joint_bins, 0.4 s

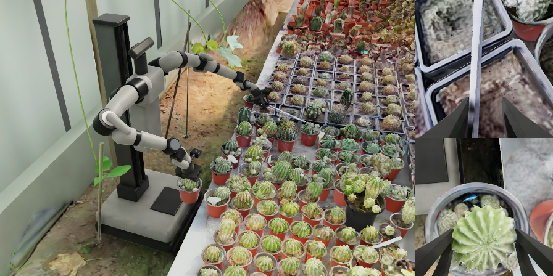R joints -38 85 -63 -131 12 25 -43, 307 -199 141, 1 36 -93, 100 -8 -2, 59. L joints -31 65 -36 -53 39 3 -30, 475 604 133, 65 4 -76, -29 -91 -30, 33. Camera 846 -1447 1299, -29 77 -56, 94 35 0

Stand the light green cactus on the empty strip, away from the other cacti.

133 154 138 174 163 89 130 113 94 173 91 57 154 166 134 148
